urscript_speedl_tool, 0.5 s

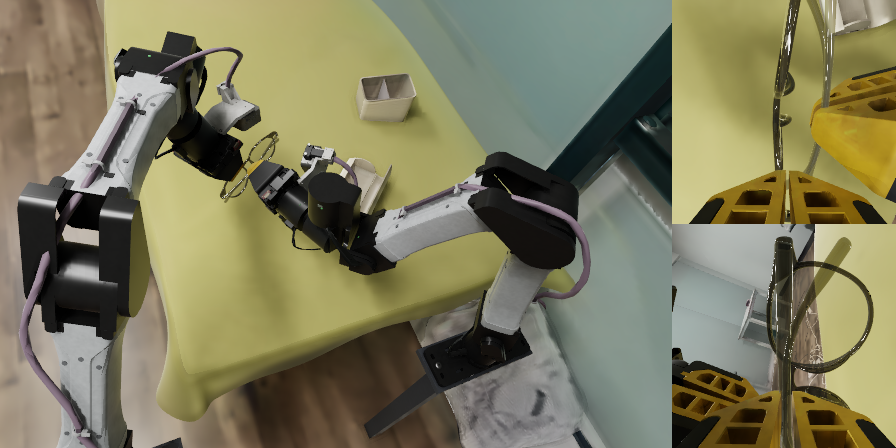R -16 624 513, -70 14 71, 39 90 21, 4. L -58 620 504, 46 87 18, 75 -27 -61, 0. Camera 780, 16 82 55, 98 -19 0

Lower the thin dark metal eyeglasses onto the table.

speedl(in_tool([0.001, 0.000, 0.000, 0.00, 0.00, 0.00]), a=5) # right
rq_move(255) # right
speedl(in_tool([0.000, 0.004, 0.002, -0.01, -0.01, 0.00]), a=5) # left
rq_move(255) # left
